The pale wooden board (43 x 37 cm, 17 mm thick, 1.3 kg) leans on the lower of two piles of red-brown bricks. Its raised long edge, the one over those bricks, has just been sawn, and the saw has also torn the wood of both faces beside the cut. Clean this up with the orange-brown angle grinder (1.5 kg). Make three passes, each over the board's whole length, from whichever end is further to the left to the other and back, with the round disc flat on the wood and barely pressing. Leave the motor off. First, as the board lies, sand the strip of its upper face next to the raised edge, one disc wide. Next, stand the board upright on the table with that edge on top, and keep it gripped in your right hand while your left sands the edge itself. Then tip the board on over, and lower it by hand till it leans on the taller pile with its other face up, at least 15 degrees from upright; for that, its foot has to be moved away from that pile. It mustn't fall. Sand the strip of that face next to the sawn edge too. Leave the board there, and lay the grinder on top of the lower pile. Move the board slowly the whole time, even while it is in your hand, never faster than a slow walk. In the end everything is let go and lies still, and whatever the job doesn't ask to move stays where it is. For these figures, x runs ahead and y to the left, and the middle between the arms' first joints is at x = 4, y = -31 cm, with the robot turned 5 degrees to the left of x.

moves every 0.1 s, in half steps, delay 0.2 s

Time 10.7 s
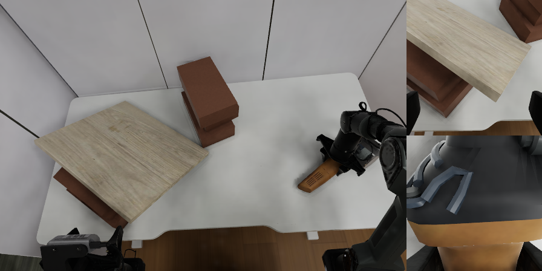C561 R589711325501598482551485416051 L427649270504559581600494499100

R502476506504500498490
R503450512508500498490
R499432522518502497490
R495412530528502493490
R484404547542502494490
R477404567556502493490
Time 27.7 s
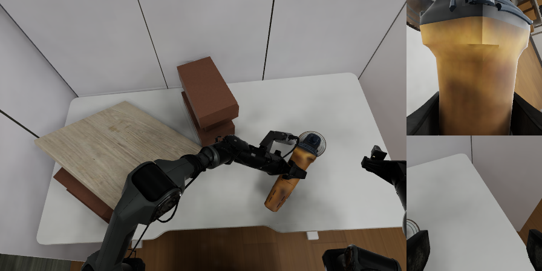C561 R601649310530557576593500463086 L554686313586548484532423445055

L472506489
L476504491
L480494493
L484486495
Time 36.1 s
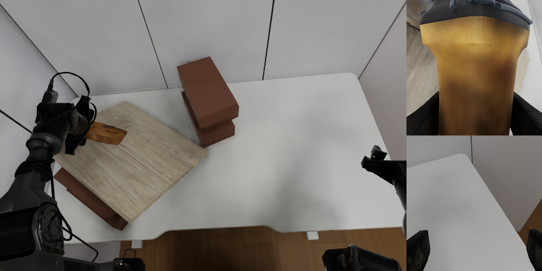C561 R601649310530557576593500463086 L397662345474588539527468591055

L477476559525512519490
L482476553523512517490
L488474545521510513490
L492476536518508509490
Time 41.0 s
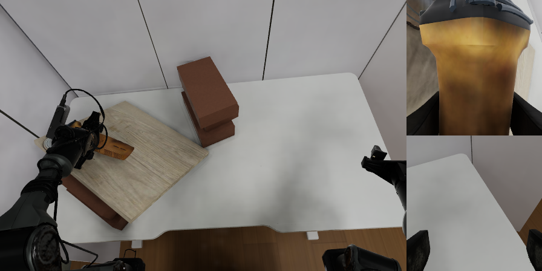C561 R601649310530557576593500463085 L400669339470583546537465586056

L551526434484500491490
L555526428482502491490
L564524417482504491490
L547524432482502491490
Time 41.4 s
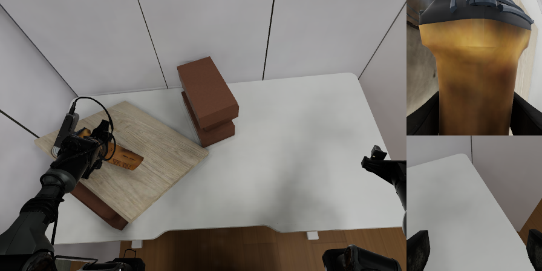C561 R601649310530557576593500463085 L410668330475585546540466585056

L545526430482502491490
L551524426480504491490
L560522415480508493490
L545526430480504495490
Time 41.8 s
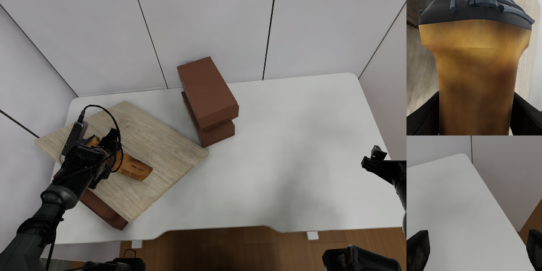C561 R601649310530557576593500463085 L419667323480587546543466584056

L543526428478506493490
L547522426480508493490
L554520414478512493490
L541524430478508495490
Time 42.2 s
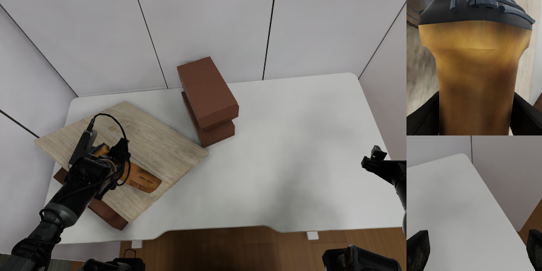C561 R601649310530557576593500463085 L427666315486588545547466582056

L539522430478508495490
L544520422476512495490
L552518412476516493490
L537520430478510497490
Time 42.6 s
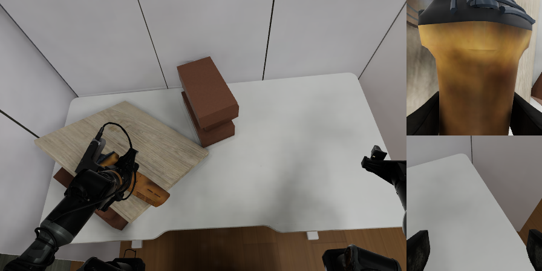C561 R601649310530557576593500463085 L434665307492590543551467579056

L537516432478512495490
L542516424476516495490
L550510416476522493490
L537512434478516497490
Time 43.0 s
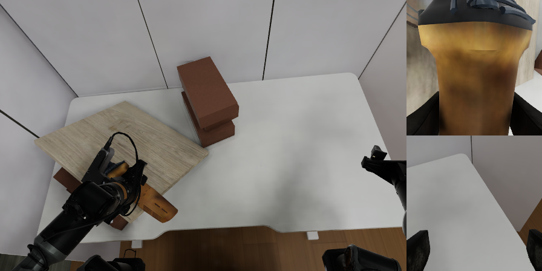C561 R601649310530557576593500463085 L443664297501592540557466575056

L535512432478516495490
L539508428478520495490
L546504420478524493490
L552502412474528491490
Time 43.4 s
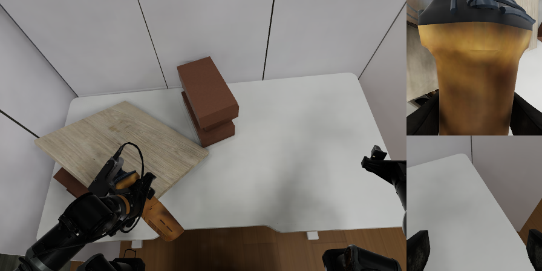C561 R601649310530557576593500463085 L450662288511593536564466569056

L552498412474528489490
L543500426478524491490
L533510431478520497490
L527514439478518501490
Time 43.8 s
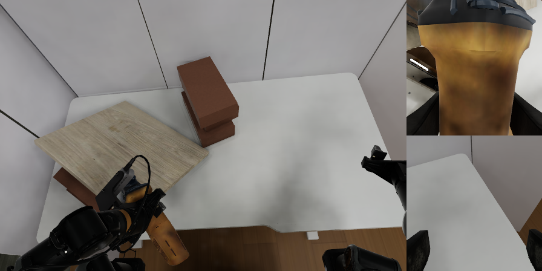C561 R601649310530557576593500463085 L458659278524593528572464560056

L503522472484506509490
L484530501487494515490
L465534530493482520490
L452540548495474524490
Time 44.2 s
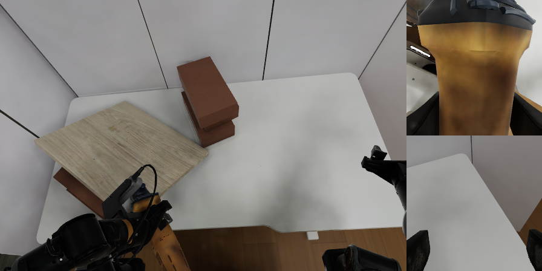C561 R601649310530557576593500463085 L461659273528593523575463555056

L460538536493480522490
L456542538493480524490
L456540544495478520490
L454542546493476520490
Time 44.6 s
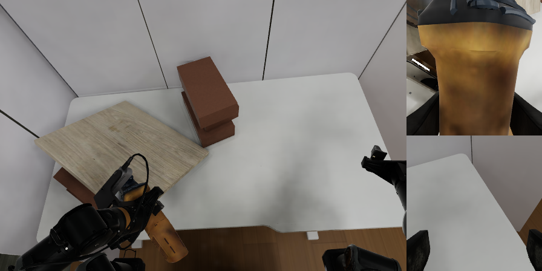C561 R601649310530557576593500463085 L455660281520593530569465564056

L447540554495476520490
L443540555495476520490
L445536560497476518490
L441538559495476518490
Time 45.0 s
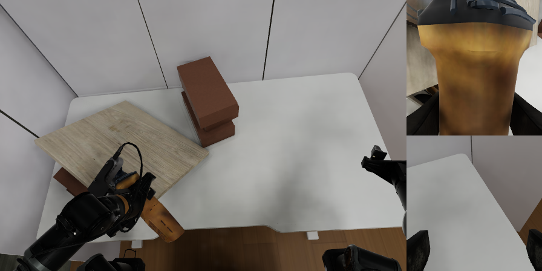C561 R601649310530557576593500463085 L448662290511593536562466571056

L443536559497478516490
L439536559495478516490
L439532559497480514490
L435534559495480514490
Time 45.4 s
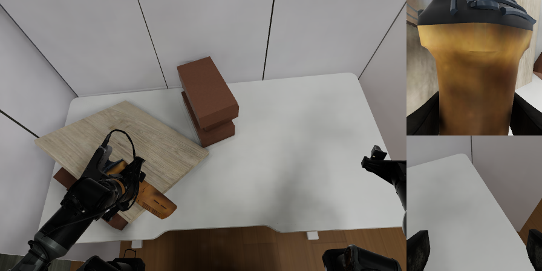C561 R601649310530557576593500463085 L440664302500591540553466578056

L435532559495480512490
L435530559495484512490
L431530557496484510490
L435526557498486508490
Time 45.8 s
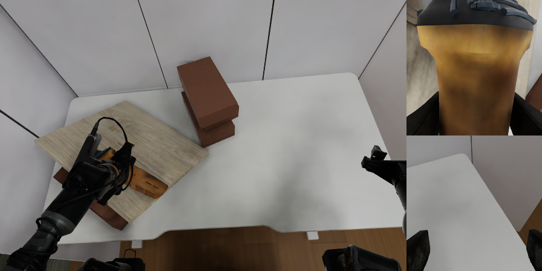C561 R601649310530557576593500463085 L430666313491590543546465582056

L431526555498484508490
L431526557498486506490
L433524555498486506490
L431522555498488506490
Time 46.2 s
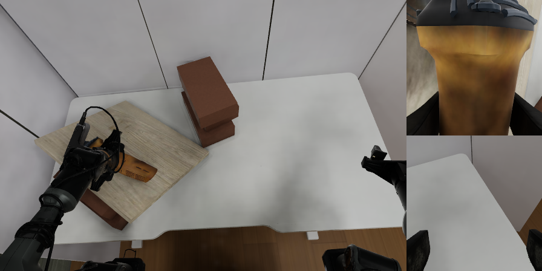C561 R601649310530557576593500463085 L420667323484588545540464584056

L433518557500488504490
L431518555498488504490
L431516557500488504490
L431514557500490504490
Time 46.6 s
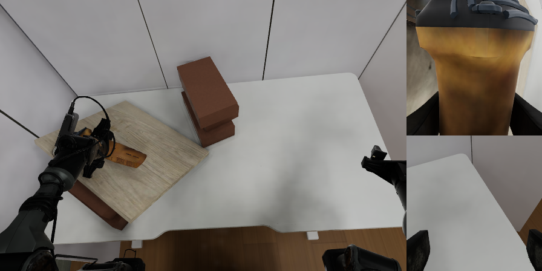C561 R601649310530557576593500463085 L410669333478586546534463586056

L436514551502490502490
L438508551502492502490
L440508545502492502490
L452506538502494502490
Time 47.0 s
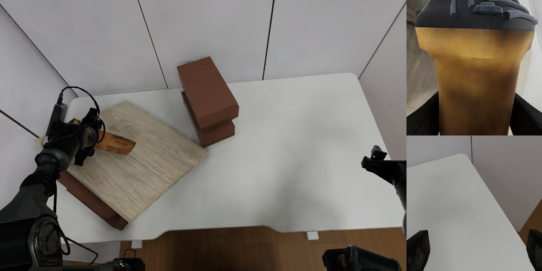C561 R601649310530557576593500463085 L399670343474585546530462587056

L465506530
L473506527500496498490
L491480528502498500490
L509454526504500500490
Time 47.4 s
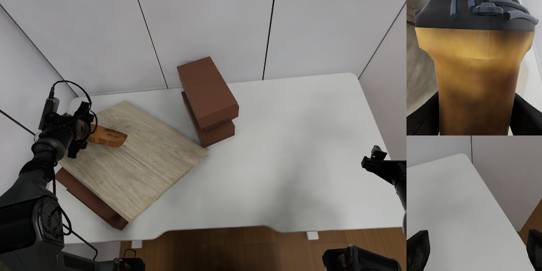C561 R601649310530557576593500463085 L391670349471584546528461588056

L513456517
L515468513
L514484507
L512492501
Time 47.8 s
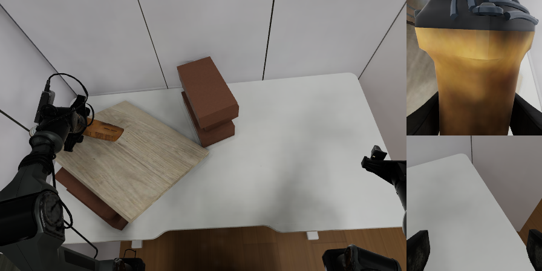C561 R601649310530557576593500463085 L390666353469583546527461588056

L510492498
L510492500
L508492502
L506490502
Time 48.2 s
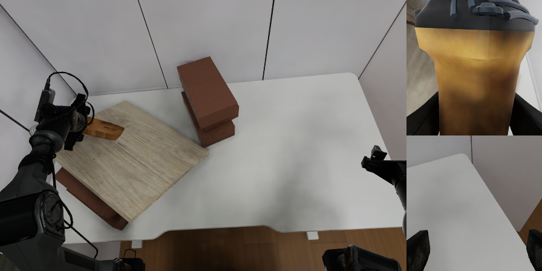C561 R601649310530557576593500463085 L390666353469583546527461588056

L504492502
L500494502
hold
hold
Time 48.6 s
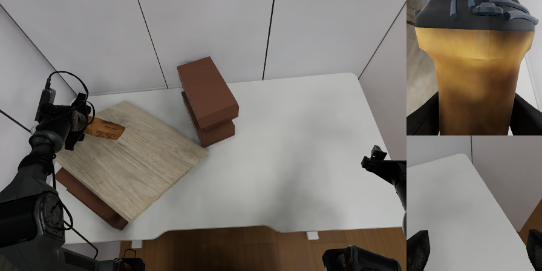C561 R601649310530557576593500463085 L391665353470583547528461588056

hold
hold
R480504509500488500475 L508474510
R459510520500478500475 L517448523502500498490
R457510522500476500486 L519446525
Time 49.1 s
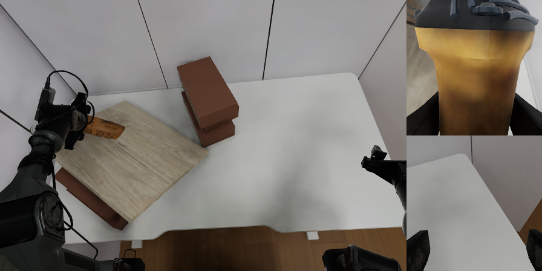C561 R601649310530557577593500463080 L391665353470583547528460588056

R451516524502474500500 L528442533508506496490
R447520522500472500500 L536444534508508494490
R443522523500472500500 L537450532506506494490
R441520521500470500500 L542446534508508492490
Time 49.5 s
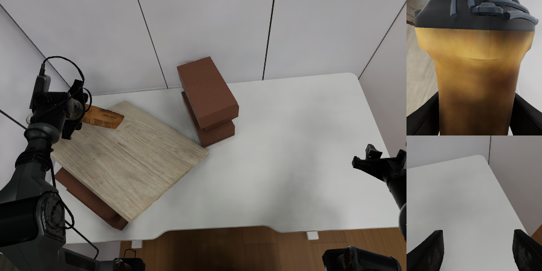C561 R594650314520556581597500476060 L394654357471582550528457586056

R439520521502470500500 L546442538512508491490
R437520519502470498500 L548440540514510491490
R433522517502470498500 L552438542517510489490
R433520515502468496500 L554436543519512489490
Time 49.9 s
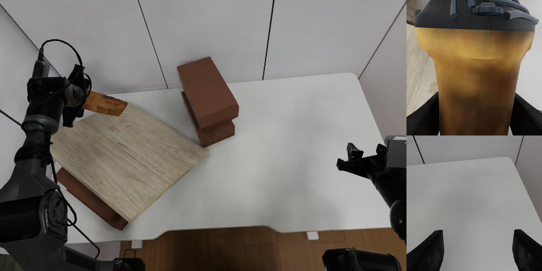C561 R585652318506555583600501492060 L401645363477580555529451582056

R433520515502468496500 L554434543519512487490
R433520513502468496500 L556432541521512487490
R429520511502470496500 L558430541523512485490
R430522509502470496500 L560428541523514485490
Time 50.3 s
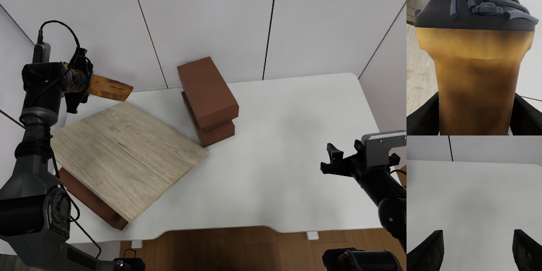C561 R575654320494554584600499508060 L408636368484577562530444577056

R454516504500480496500 L545448532519510489490
R452516502502480496500 L545446530519510489490
R444518501502476494500 L549440532521510487490
R430520501504472492500 L556428537523512485490
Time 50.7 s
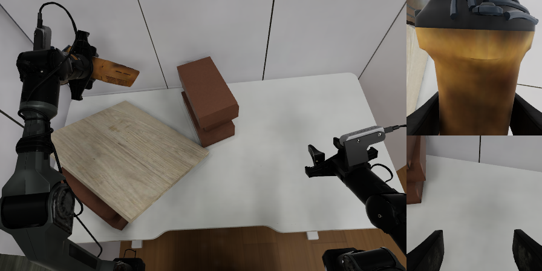C561 R563657322480553583597497525060 L416625373493572569530435570056

R424522498504470492500 L566418535527516483490
R422520496504470490500 L575412531527518481490
R424520496504470490500 L575414527525518481490
R420520492507470486500 L573422517519518481490
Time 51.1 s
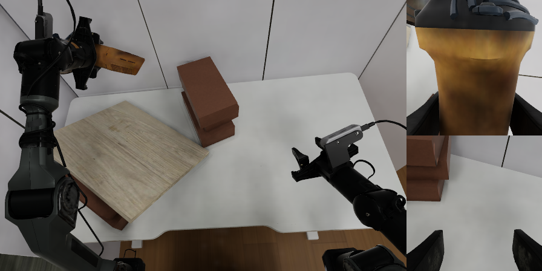C561 R552659323468552580591494540060 L423617377501567574529429564056

R416518490509470486500 L572430511515518481490
R420514488511474486500 L568440505511518482490
R423514486511476486500 L550456504511512486490
R423512486513478487500 L534470506511508488490
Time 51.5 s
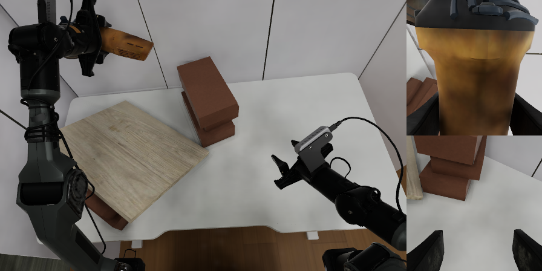C561 R538663321457552574581487557060 L433608379512563577529424558056

R421510486513478487500 L520480509508504490490
R419510482515478485500 L511480513508502492490
R419510478515478485500 L509480512510502492490
R419512476515478485500 L510480508510502492490
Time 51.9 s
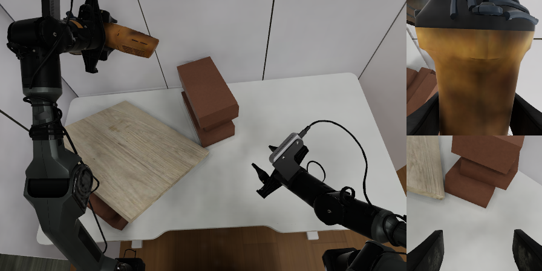C561 R524666319451552570571478566060 L437605378516563576530423557056

R419512472517480485500 L510484506508500492490
R419512470519480485500 L506482506508500494490
R421512468519482483500 L502482504508500496490
R451506480513490489500 L502486502506500498490
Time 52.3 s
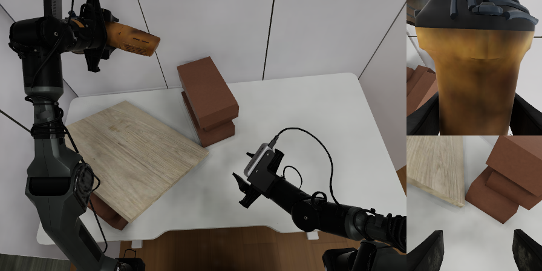C561 R510668314446550567559466573060 L438605379518561577528422556056

R451506478513490489500 L500490500
R445508471517490487500 L500496500
R430512463519486485500
R453508474515492489500 L498504500
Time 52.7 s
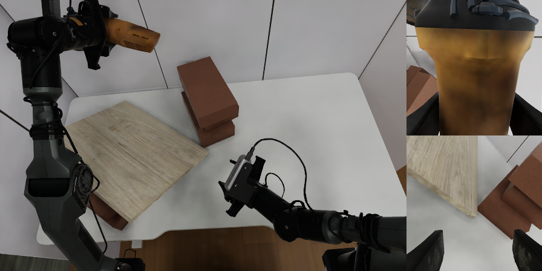C561 R500670310444549567550456574060 L439603380518558579527420553056

R453508472515492489500 L498504500
R448510466519492489500
R434512457523490485500
R455508472517494489500
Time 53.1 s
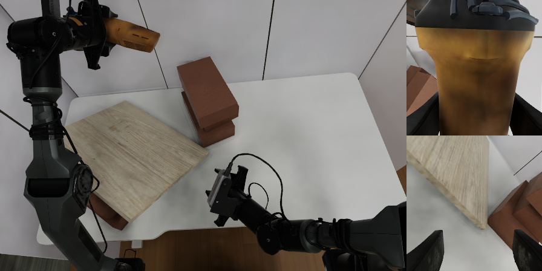C561 R490672304443547567542446573060 L438603380518559579527420553056

R457508470519496489500
R452510464521496489500
R440512455525496487500
R434514453529496485500
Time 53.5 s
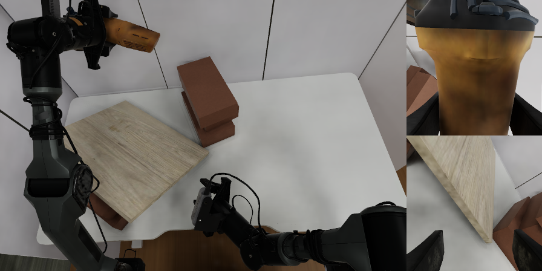C561 R481674298442543569534436568060 L438603380518559579527420553056

R438514457529498485500
R448514464527500487500
R465510476520500491500
R472508495516504495500
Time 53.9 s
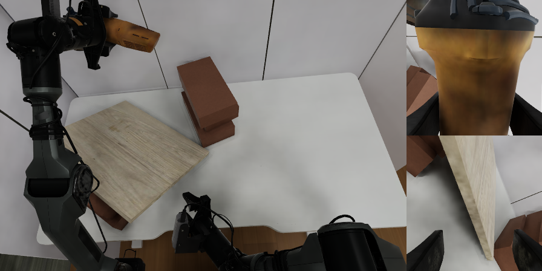C561 R471677291443537573527425560060 L438603380518559579527420553056

R476506509514506499500
R477506515512506499500
R481506515510506498500
R485504513508504498500
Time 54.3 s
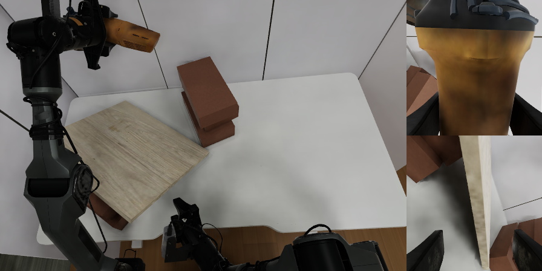C561 R464679289445531577524417550060 L438603380518559579527420553056

R487502513508504500500
R487502513508504500500
R487502513508504500500
R487500513508504498500
